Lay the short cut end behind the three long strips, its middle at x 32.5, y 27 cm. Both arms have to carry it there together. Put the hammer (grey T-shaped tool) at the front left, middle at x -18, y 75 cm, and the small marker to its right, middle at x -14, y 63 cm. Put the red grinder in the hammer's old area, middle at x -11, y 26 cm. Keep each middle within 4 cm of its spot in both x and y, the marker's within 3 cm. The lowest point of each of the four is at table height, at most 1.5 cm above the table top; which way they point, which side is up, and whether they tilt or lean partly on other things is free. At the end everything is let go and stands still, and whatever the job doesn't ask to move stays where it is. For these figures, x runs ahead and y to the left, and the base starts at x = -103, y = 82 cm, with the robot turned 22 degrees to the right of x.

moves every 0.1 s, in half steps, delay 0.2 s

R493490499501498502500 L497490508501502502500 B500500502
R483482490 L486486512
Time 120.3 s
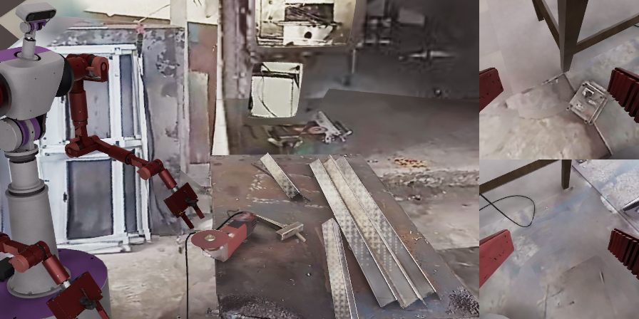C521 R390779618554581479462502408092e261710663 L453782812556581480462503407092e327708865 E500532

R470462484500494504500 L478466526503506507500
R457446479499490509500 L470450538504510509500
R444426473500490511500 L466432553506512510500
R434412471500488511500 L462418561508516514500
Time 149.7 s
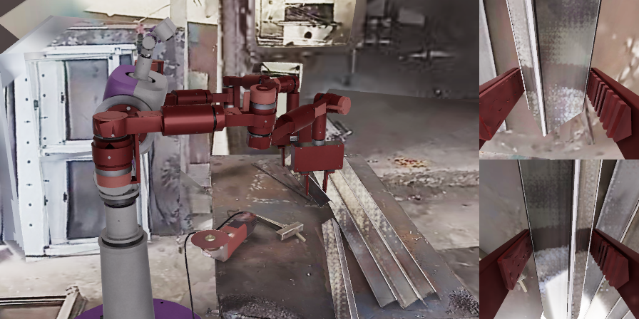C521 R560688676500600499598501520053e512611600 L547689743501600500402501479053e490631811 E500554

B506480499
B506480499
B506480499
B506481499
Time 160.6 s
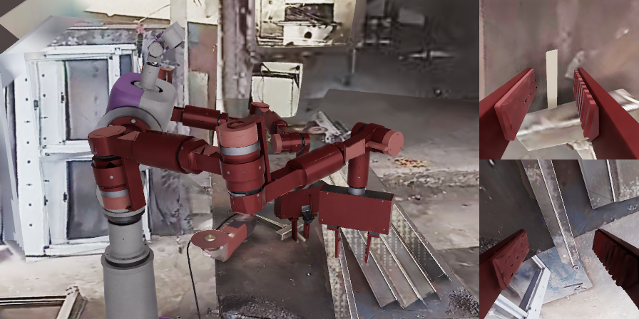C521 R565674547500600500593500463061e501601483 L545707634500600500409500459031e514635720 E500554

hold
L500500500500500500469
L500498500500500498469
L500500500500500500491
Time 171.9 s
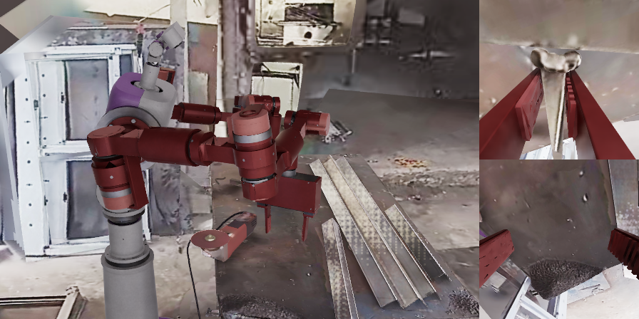C521 R521676587500600500589500455092e510597498 L519695707492600506449501414017e494643784 E500554

R409504585 L479498629500486500490
R409504585500502500500 L477498629500486500490
R411504583e526474603 L477498627502484500490e395502576
R423504569500502500500e519472593 L482520597500488500490e412512553
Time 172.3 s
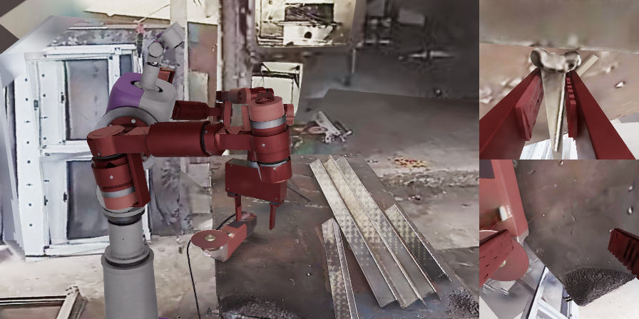C521 R502677605500600500588500452092e516595515 L515694734491600505458500409017e475643802 E500554

R438504558 L485542574500492500490
R456502540 L491544538
R473500525 L496538510
R485500511 L500528500
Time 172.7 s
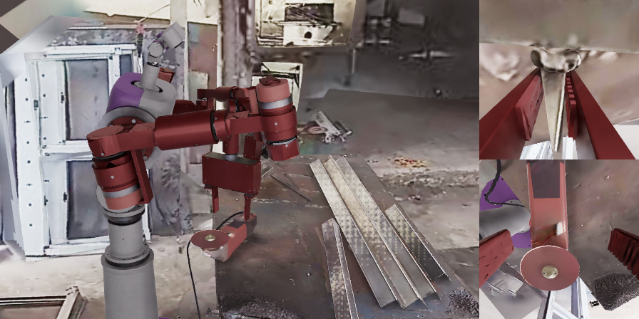C521 R490678616500600500588500452092e520592530 L512701748491599505463501407017e462644811 E500554

R496500504 L500522500
L500512500e498516496
Re496488500 Le500514494
Re496488500
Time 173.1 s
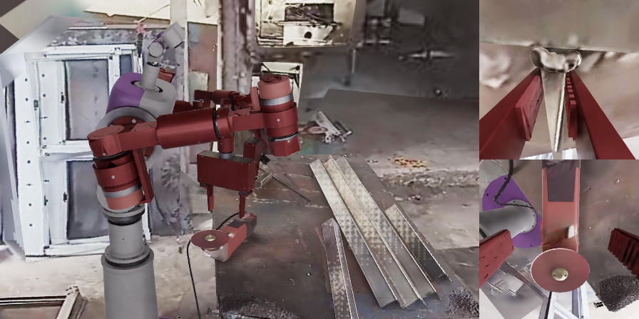C521 R489678617500600500588500452092e520591533 L511705747491600504463501407017e460646811 E500554

hold
hold
hold
L500500500500500500530
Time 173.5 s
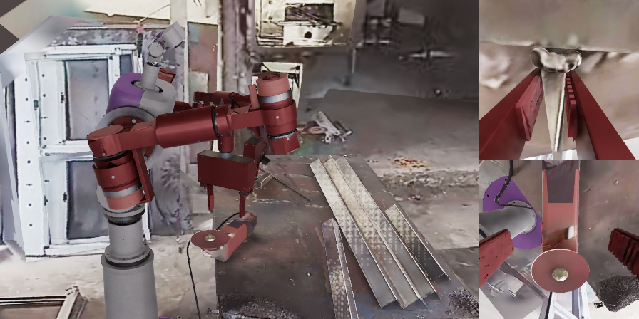C521 R489677617500600500588500452092e520590533 L511705747491600504463501407017e459647811 E500554

L500500500500500500530
L500500500500500500516
hold
hold
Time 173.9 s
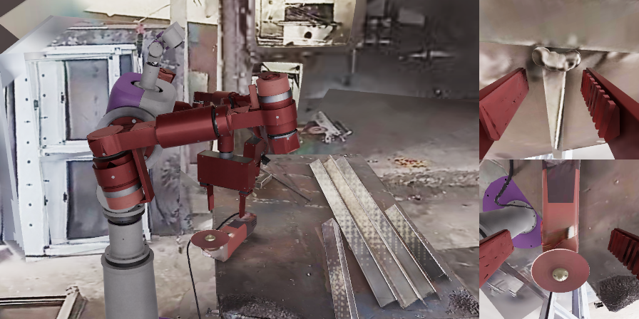C521 R489677617500600500588500452092e520590533 L512705747491600504463501407045e460647811 E500554

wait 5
R500510500 L502488498
R500522500 L502478498
R502542502500502500500 L504468498
R502558502 L506460498
R500568500 L506444496
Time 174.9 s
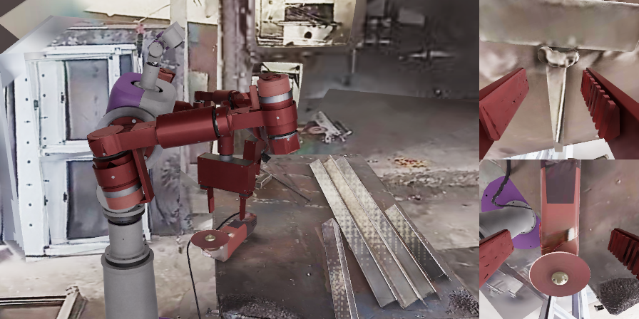C521 R489682617500600500588500452092e521592534 L512701747491600505462501407045e461646810 E500554

R500572500e507526514 L508432496e531496487
R498558500e505518514 L510430496e533494485
R500542500 L508430494
R500532498 L506450496
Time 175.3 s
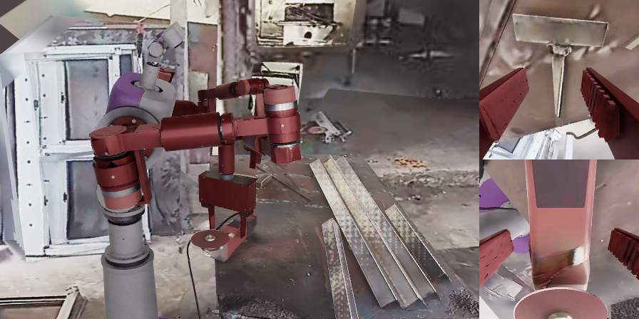C521 R490696618500600500587500452092e522598536 L513687747491600505462501407045e466644809 E500554

R498524498 L504468498
R500512500500502500460 L502484500
R500502500500502500460
R500500500500500500472
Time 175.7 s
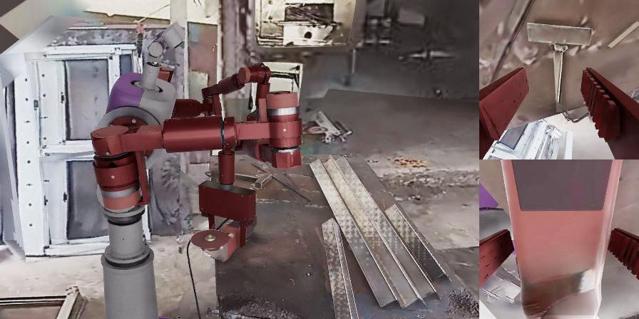C521 R490701618500600500587500451071e523601537 L514679746492600504462501407045e469641807 E500554

R500500500500500500480
R500500500500500500481
R500500500500500500480
R500490500
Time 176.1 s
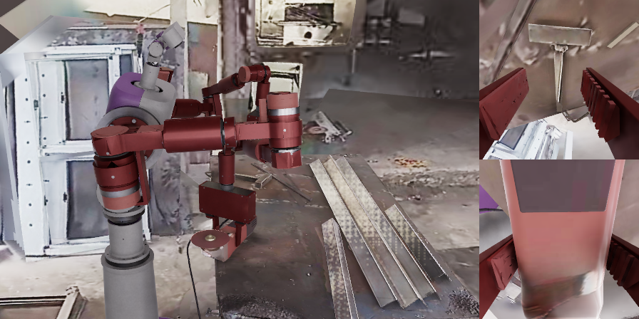C521 R489701618500600500587500451063e523600537 L514679746492600504462501407045e470641807 E500554

R500480500
R500468500
R500456502e492462498
R500462500e492464498
R502472500
R500486500
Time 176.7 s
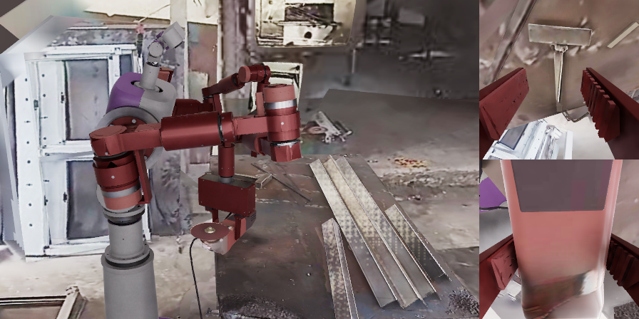C521 R489694617500600500587500451063e522596536 L514679746492600504462501407045e470641807 E500554

R500496500
hold
hold
hold
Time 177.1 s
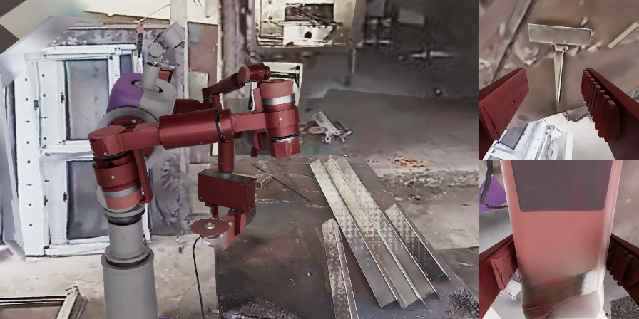C521 R489692617500600500587500451063e521594536 L514679746492600504462501407045e470641807 E500554

R514498505
R526500507
R552500512
R571500515
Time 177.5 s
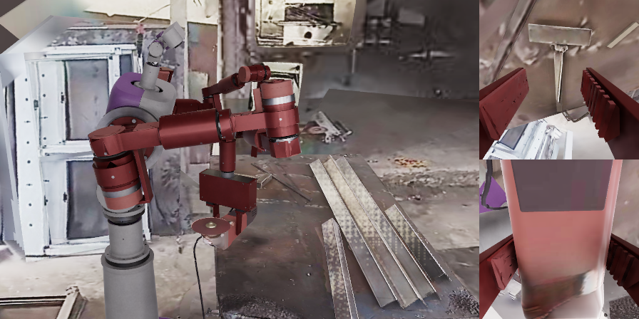C521 R492692618500600500587500451063e521594535 L514679746492600504462501407045e470641807 E500554

R583500518
R587502520
R583510520
R579518519
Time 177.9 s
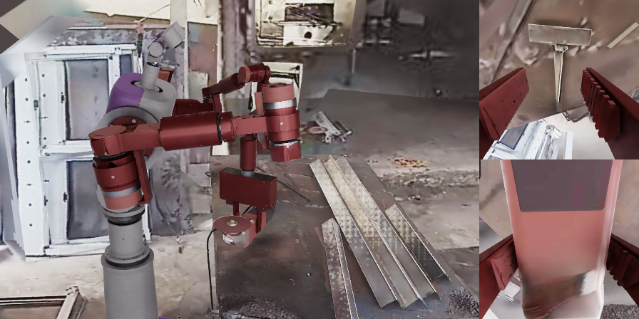C521 R511693622499600500588500452063e522597535 L514679746492600504462501407045e470641807 E500554

R546530512
R512538503
R498532500
R498522502
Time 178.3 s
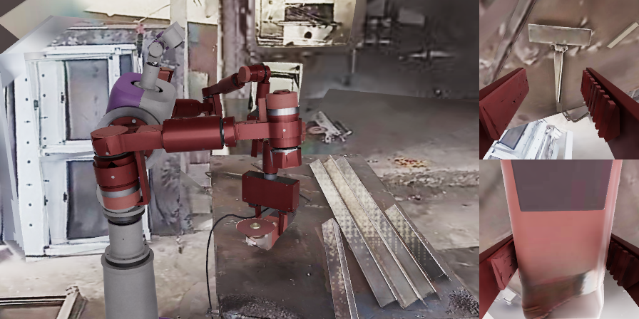C521 R519698624499600500587500451063e523601536 L514679746492600504462501407045e470641807 E500554

R500510502
hold
hold
hold
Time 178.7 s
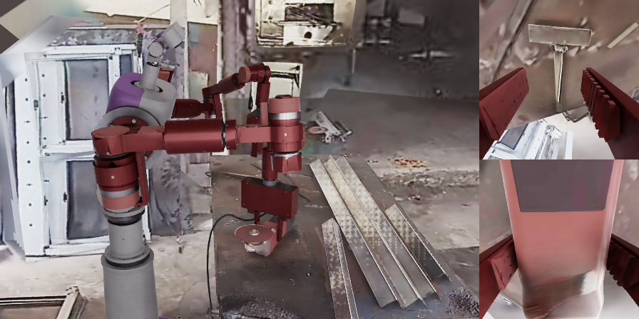C521 R520701624499600500587500451063e523603536 L514679746492600504462501407045e470641807 E500554

hold
R500500500498500500531
R500500500498500500531
R500500500500498500515
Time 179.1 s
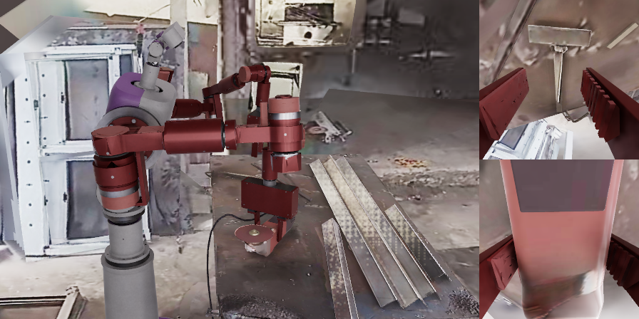C521 R520701625500600500587500451077e523603536 L514679746492600504462501407045e470641807 E500554

hold
hold
hold
hold
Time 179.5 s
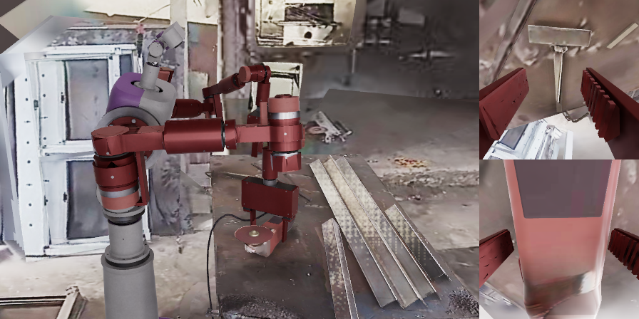C521 R520701625500600500587500451093e523602537 L514679746492600504462501407045e470641807 E500554

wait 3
R500488500
R500476500
R500464500
R500456500
R500436500
R500420500
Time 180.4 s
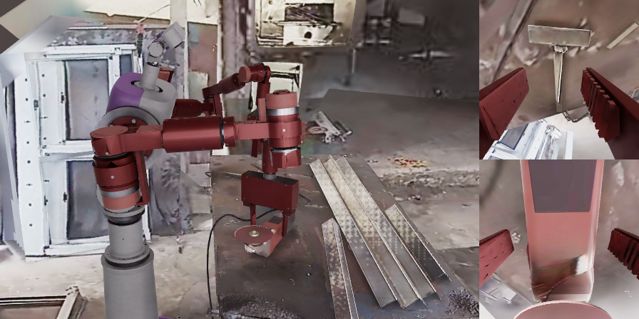C521 R520694625500600500587500451093e522598536 L514679746492600504462501407045e470641807 E500554

R502418502
R502420502
R502442500
R502464500
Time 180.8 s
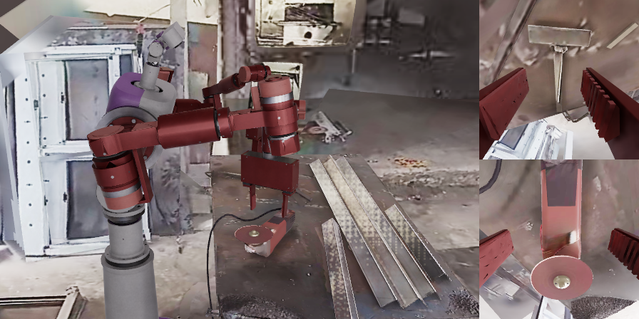C521 R519676625499600499587500451093e520591535 L514679746492600504462501407045e470641807 E500554

R500484500
hold
hold
hold
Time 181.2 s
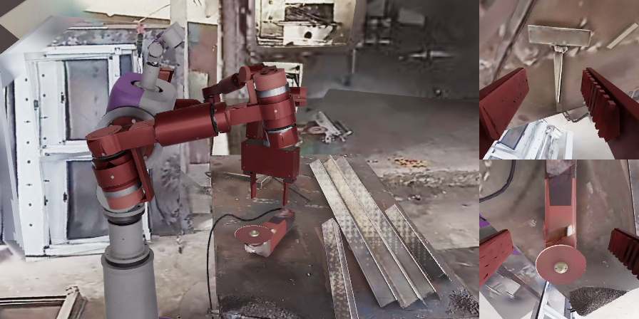C521 R520672625500600500587500451093e520588535 L514679746492600504462501407045e470641807 E500554

hold
hold
hold
hold
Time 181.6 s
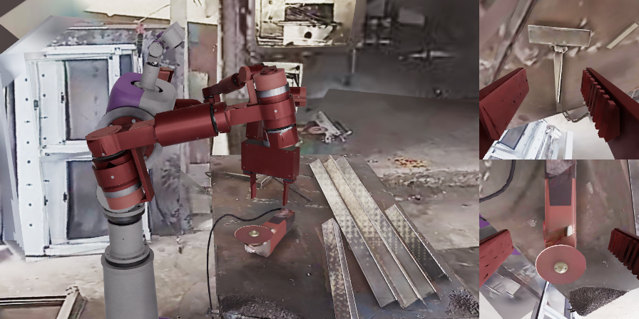C521 R520672625500600500587500451093e520588535 L514679746492600504462501407045e470641807 E500554

hold
hold
hold
hold
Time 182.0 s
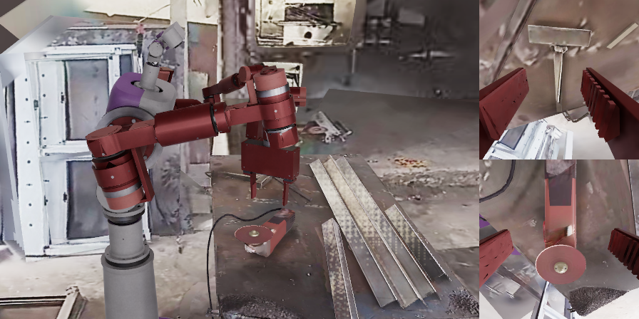C521 R520672625500600500587500451093e520588535 L514679746492600504462501407045e470641807 E500554

hold
hold
hold
hold
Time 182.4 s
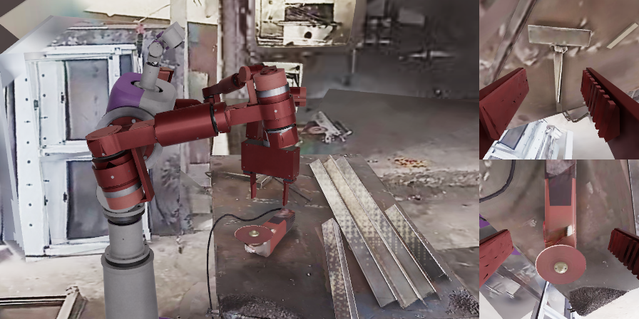C521 R520672625500600500587500451093e520588535 L514679746492600504462501407045e470641807 E500554

done
